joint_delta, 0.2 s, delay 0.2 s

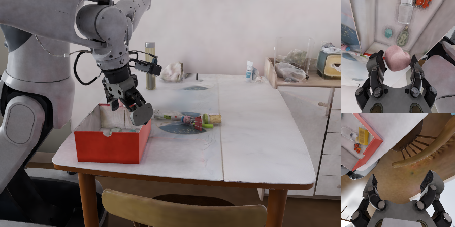R joints 5 -6 -11 -108 -12 -23 61, 373 -366 203, 17 20 -97, 76 -64 0, 119. L joints 2 -84 17 -100 5 29 -70, 253 -40 139, 0 0 -100, -92 -40 0, 66. Camera 562 -1132 512, -11 93 -36, 99 11 0

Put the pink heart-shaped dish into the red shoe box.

R500500500500500500500501 L544440542577527453534459
